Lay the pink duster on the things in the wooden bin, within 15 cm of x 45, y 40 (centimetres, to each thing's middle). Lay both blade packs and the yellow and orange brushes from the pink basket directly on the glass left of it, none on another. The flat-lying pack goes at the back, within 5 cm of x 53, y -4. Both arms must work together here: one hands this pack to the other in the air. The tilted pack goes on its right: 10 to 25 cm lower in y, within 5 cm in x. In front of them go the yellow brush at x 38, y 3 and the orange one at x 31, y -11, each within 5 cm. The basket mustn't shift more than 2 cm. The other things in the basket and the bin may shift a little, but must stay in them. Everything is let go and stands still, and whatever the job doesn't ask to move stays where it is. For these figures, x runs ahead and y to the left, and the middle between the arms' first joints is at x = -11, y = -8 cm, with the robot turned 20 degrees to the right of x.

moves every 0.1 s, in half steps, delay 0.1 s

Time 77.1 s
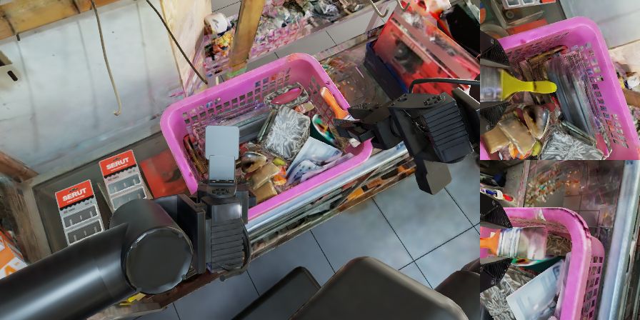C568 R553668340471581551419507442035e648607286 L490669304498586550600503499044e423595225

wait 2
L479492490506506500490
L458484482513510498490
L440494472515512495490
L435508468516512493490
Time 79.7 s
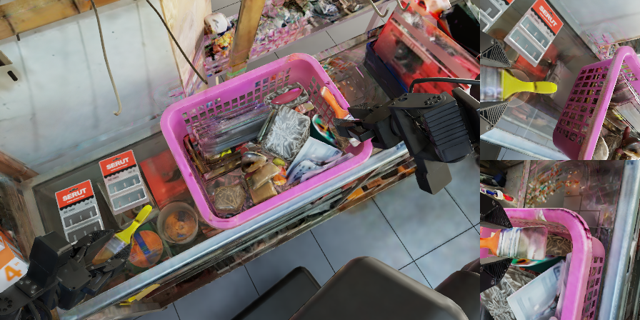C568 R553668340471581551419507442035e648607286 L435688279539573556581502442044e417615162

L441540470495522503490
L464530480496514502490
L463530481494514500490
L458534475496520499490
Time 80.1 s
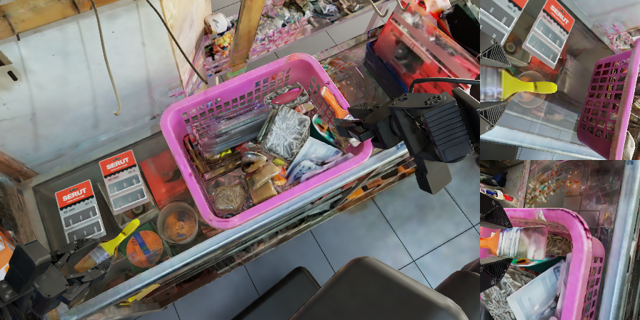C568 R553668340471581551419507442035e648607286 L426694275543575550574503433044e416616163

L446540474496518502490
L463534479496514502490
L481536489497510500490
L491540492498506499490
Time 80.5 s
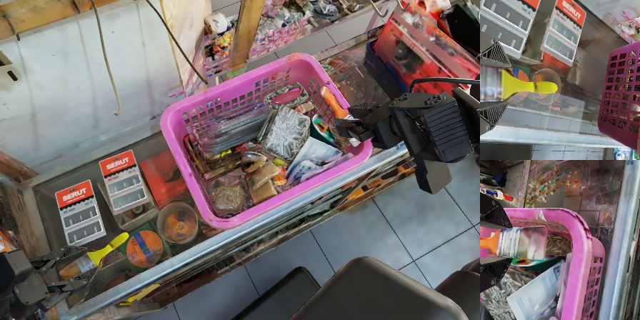C568 R553668340471581551419507442035e648607286 L417699271548576543565502424044e414617169

L495540490496504499490
L497534492496504499490e495500525
L498526496
L497518497500504500490
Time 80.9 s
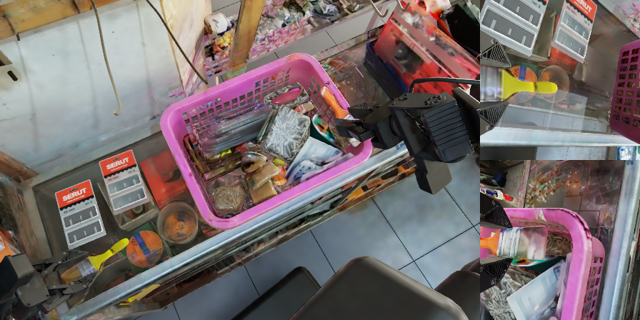C568 R553668340471581551419507442035e648607286 L415706269550577541563501422044e414618172

L499514502
L500518497
L501518496498504499490
L500516497
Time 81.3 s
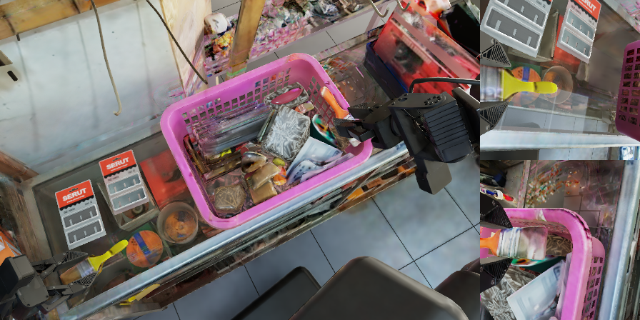C568 R553668340471581551419507442035e648607286 L414709269550577540561502421044e413619175

L504514498
L507508498
L506504500
L506502500
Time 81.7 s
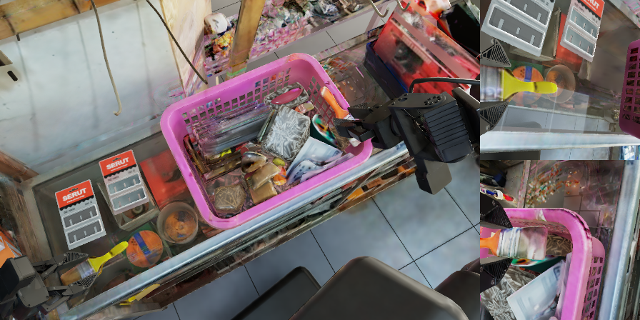C568 R553668340471581551419507442035e648607286 L413711268551577540561501421044e413619176

L506502500
L506502500
L506502500
L504502501
L503502500
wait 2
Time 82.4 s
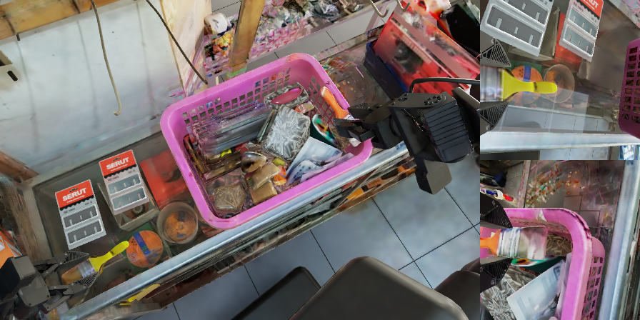C568 R553668340471581551419507442035e648607286 L414711269551576540560501420044e413619176

hold
L501500498499500502523
L501500498499500502523
L499496502500500500520
L495494503500500500508
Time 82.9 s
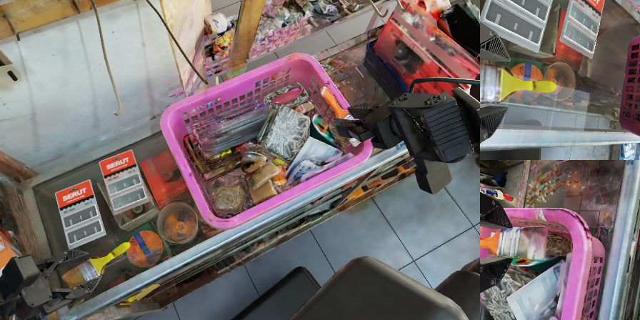C568 R553668340471581551419507442035e648607286 L414711268551577539560500420061e413619176

L490460497
L487424494
L478400495
L474398493
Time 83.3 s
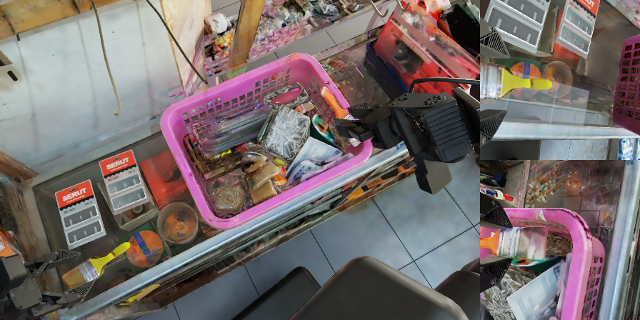C568 R553668340471581551419507442035e648607286 L413703266552577537560498420066e413617173

L471400491
L471400491
L481436497
L492472503
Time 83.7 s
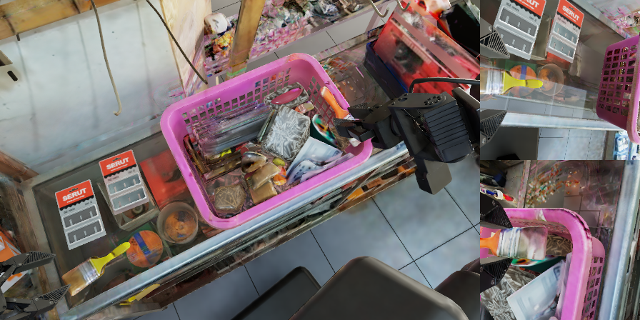C568 R553668340471581551419507442035e648607286 L409687264552577537560498420066e415614167

L500496500
hold
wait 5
R490496499e495502509
R462486499499500507490e487504528
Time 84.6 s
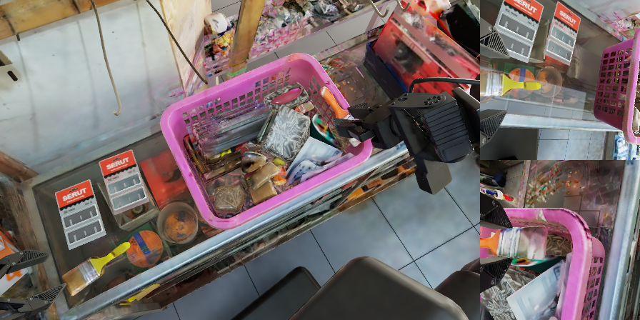C568 R553668340471581551419507442035e647607287 L408684264551577538560500420066e415613166

R422472499497500516490e474506549
R393458492495500522490e458510570
R371450481489500525490e444514584
R358444465485502527490e428516593
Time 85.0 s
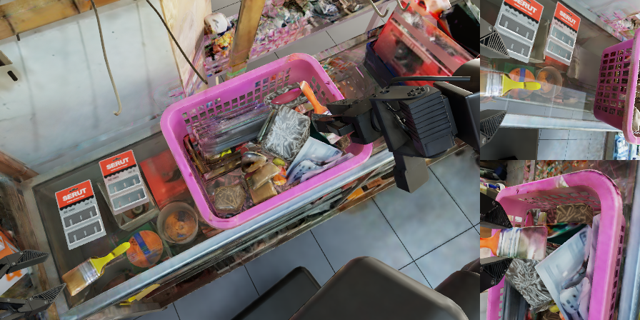C568 R541663340464579550418498443035e643608295 L408683264551577538560500420066e415613166

R356444450481502526490e414516594
R361448431475502520490e400518591
R373456417467502517490e391522583
R389464405465500513490e389520571
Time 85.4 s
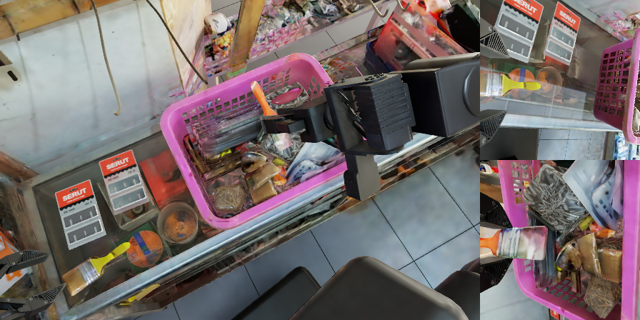C568 R513651331452578541418476448035e627611313 L408683264551577538560500420066e415613166

R408468402466500505490e391518556
R429474402467498501490e397516543
R447480412473498498490e413514531
R466486432479498497490e433510519
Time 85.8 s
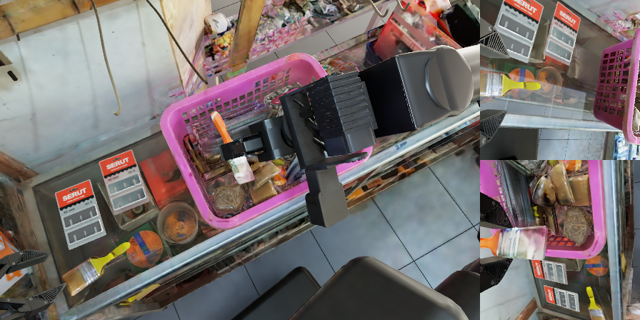C568 R494644310449584520418460458035e604615325 L408683264551577538560500420066e415613166

R480494456487498497490e458506512
R493498484494500498490e480502504
R498500493
hold
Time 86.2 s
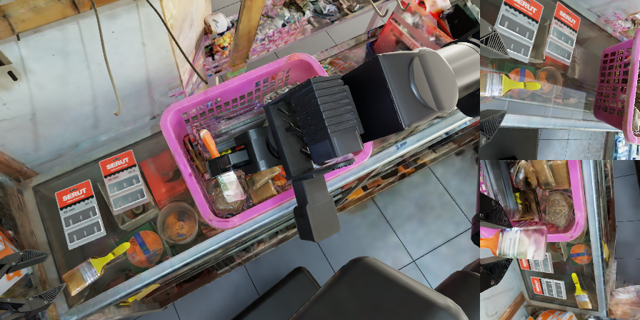C568 R490643303450586512418458461035e596616328 L408683264551577538560500420066e415613166

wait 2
R489506498500496500490e490502502
R458522493500490500490e465506507
R421550482501480498490e430508511
R394584467504472493490e397510509
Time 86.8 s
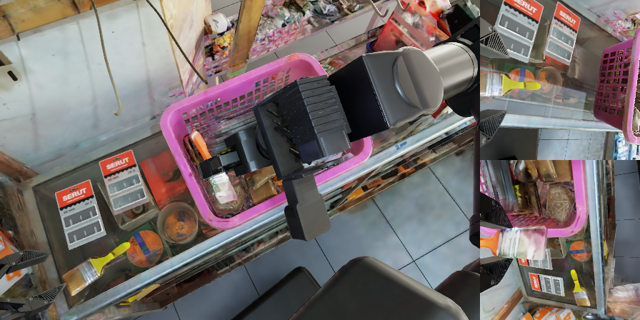C568 R484645302449586510420458457035e591617328 L408683264551577538560500420066e415613166

R385620456509464487490e374510502
R388650446516458482490e360508491
R408674445524456478490e356504477
R433684453531454474490e361500465
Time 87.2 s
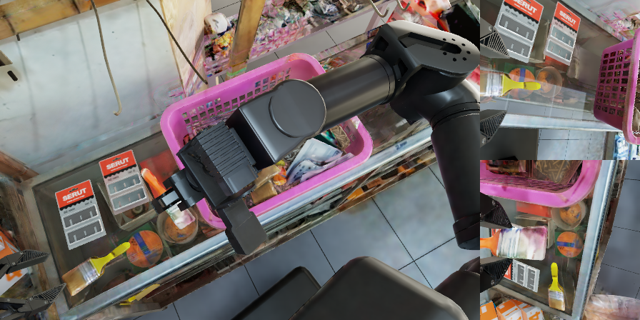C568 R464665295453588505430466437035e570618329 L408683264551577538560500420066e415613166

R461678469535456472490e375498456
R479652487534462476490e396496455
R494614500528470479490e423496460
R501568508520480486490e454496474
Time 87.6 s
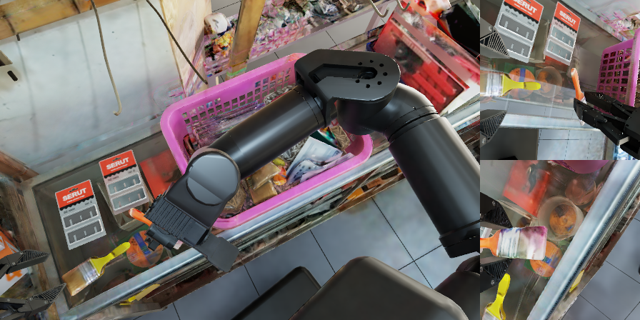C568 R453701288466593513452495413035e545618321 L408683264551577538560500420066e415613166

R502528507508492494490e481498489
R502508504
hold
R503504500
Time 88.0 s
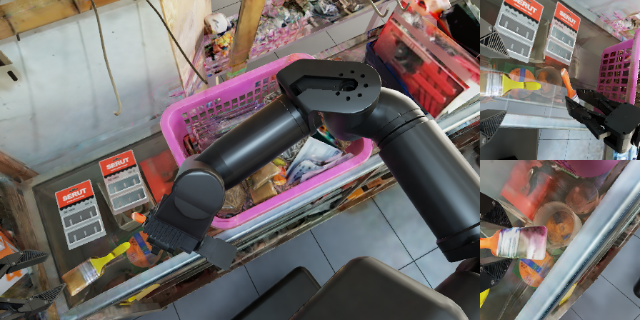C568 R453706289469594517457502410035e539618318 L408683264551577538560500420066e415613166

R503504500
R503504500
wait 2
R502504501
R502508501
R502510501
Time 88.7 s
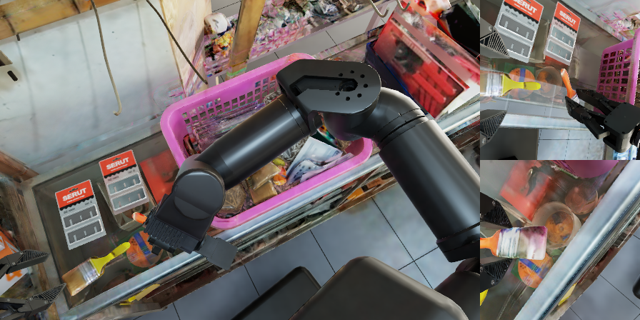C568 R453707289469594517457502410035e539618318 L408683264551577538560500420066e415613166

R500510500
R500510500
R500508500e504524501
R500508500e506526500
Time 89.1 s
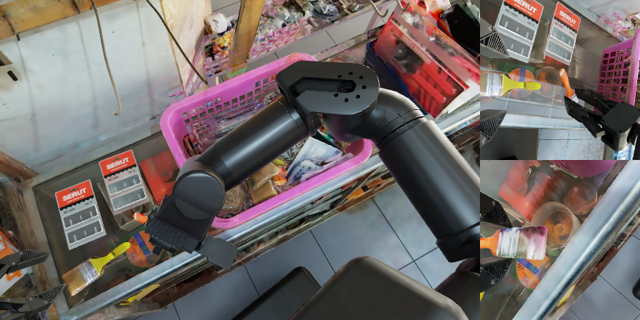C568 R453709289469594517457503410035e539619317 L408683264551577538560500420066e415613166

R500506494
R498504499
R499504502
R499504502
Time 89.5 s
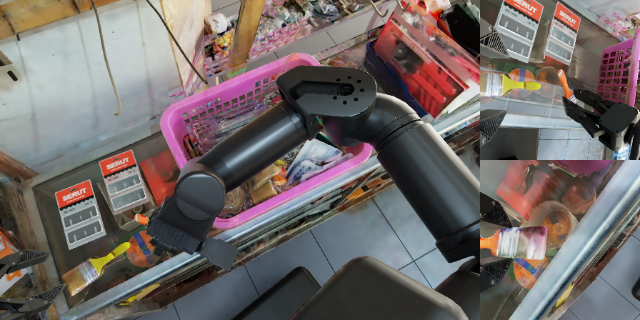C568 R453710288470594517457502410035e540622317 L408683264551577538560500420066e415613166

R500504500
R499504502
R499506502e504520498
R499506502e506522500
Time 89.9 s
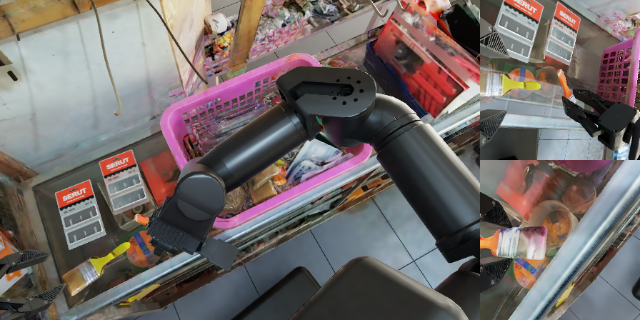C568 R453711289469594517457503410035e540623317 L408683264551577538560500420066e415613166

R500506497
R500504500
hold
hold
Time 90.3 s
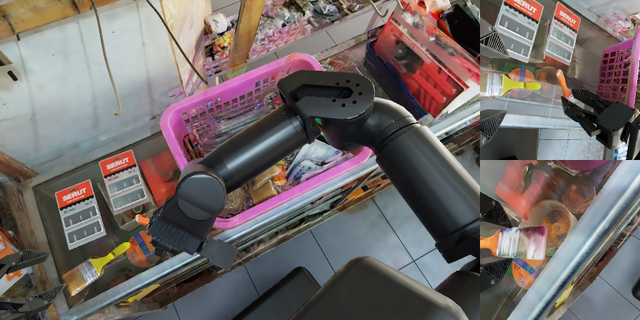C568 R453712289469594517457502410035e540625317 L408683264551577538560500420066e415613166

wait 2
R499500502502500501525
R500500500502500501525
R501498498500500500521
R500498500500500500509
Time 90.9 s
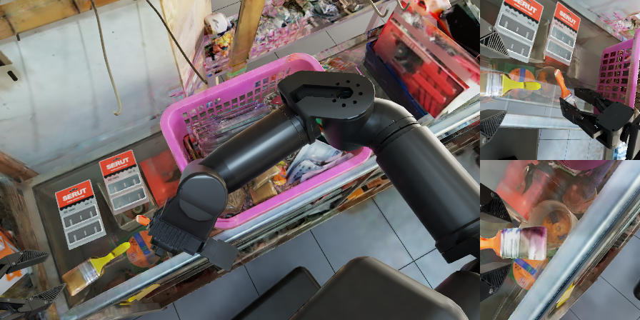C568 R453712289469593517457502410054e541625317 L408683264551577538560500420066e415613166

R500486500
R501474498
R500466497
R498464499e505498504
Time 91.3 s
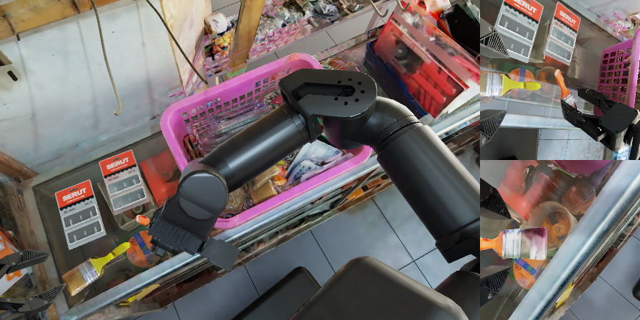C568 R454709288469594517457503410059e541625318 L408683264551577538560500420066e415613166

R498476499e504504501
R498478496
R503474497
R501466498
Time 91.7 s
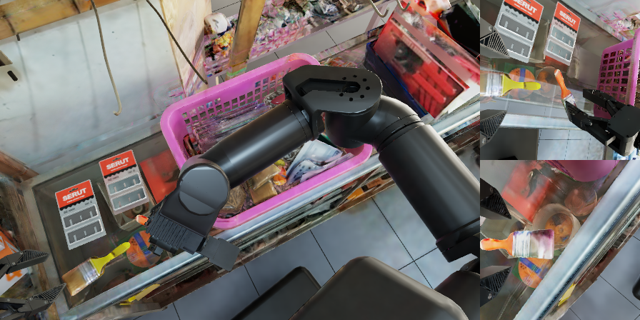C568 R454705288469594518457503410059e542624318 L408683264551577538560500420066e415613166

R498464499
R498474499
R498486499
R500494500
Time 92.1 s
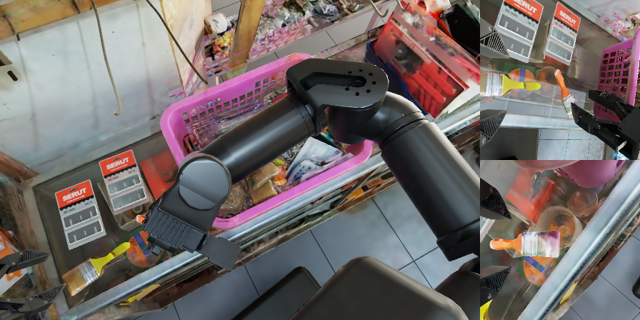C568 R454700288469593517457502410059e542622319 L408683264551577538560500420066e415613166

R498496499
R498496499
R498496499
R498496499
R498496499
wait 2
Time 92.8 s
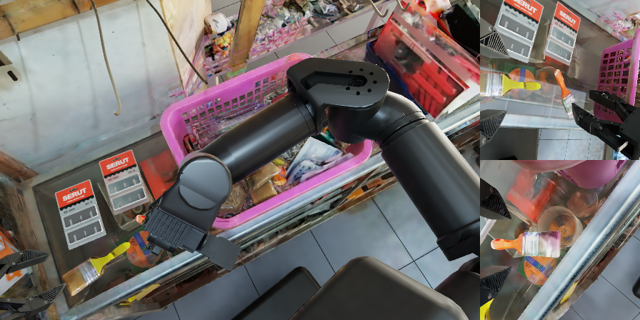C568 R454699288469593517457502410059e542621319 L408683264551577538560500420066e415613166

hold
hold
hold
hold
